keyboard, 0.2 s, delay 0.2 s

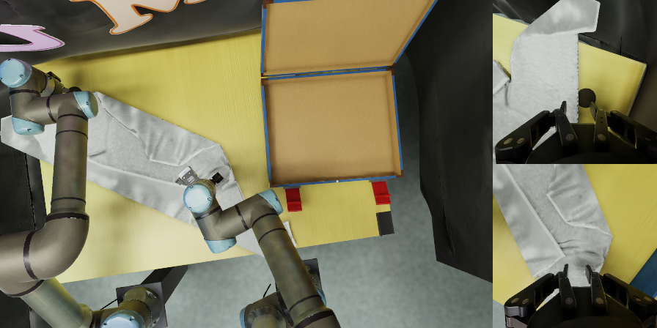R -133 1284 -29, -3 100 7, 74 -2 67, 41. L -608 1310 276, 0 100 0, -43 0 90, 54. Camera 1379, 0 100 4, 100 0 0

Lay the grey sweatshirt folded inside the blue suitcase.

R> d40 f12 s20 k2 e6 z13 L> x1
